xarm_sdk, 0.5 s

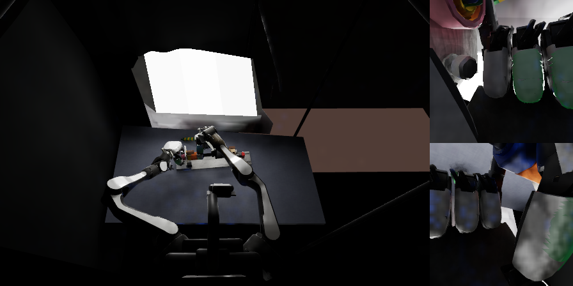R 508 99 95, -52 45 -73, -83 -6 55, 41, tips 29 107 71, 31 39 76, 19 75 5, 35 73 -7, 50 72 -24. L 493 196 85, 10 -78 -62, 99 10 4, 42, tips 39 -112 66, 38 -45 70, 19 -76 8, 34 -74 -5, 46 -74 -24. Camera -182 24 1294, 54 -1 -84, 0 -100 1
right.set_servo_cartesian([508.0, 99.5, 94.6, 142.7, 23.7, -103.0])
right.set_gripper_position(371)
right.move_thumb(28.7, 107.0, 71.2)
right.move_index(31.4, 39.4, 76.1)
right.move_middle(19.2, 75.3, 4.9)
right.move_ring(35.2, 73.0, -7.3)
right.move_little(49.7, 72.1, -24.1)
left.set_servo_cartesian([492.9, 195.6, 84.9, 176.6, 51.8, 92.8])
left.set_gripper_position(375)
left.move_thumb(38.7, -112.0, 66.3)
left.move_index(38.4, -44.6, 70.2)
left.move_middle(19.1, -75.9, 8.1)
left.move_ring(34.1, -73.5, -5.4)
left.move_little(45.9, -73.8, -24.0)

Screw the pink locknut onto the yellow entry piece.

right.set_servo_cartesian([509.0, 97.4, 94.2, 142.5, 23.9, -102.8])
right.set_gripper_position(267)
right.move_thumb(28.6, 107.8, 71.3)
right.move_index(31.4, 39.3, 76.1)
right.move_ring(35.3, 73.0, -7.2)
left.set_servo_cartesian([495.9, 195.2, 90.0, 179.6, 53.1, 95.2])
left.set_gripper_position(217)
left.move_thumb(39.1, -108.0, 65.9)
left.move_index(38.2, -47.9, 69.5)
left.move_little(45.8, -73.7, -24.1)
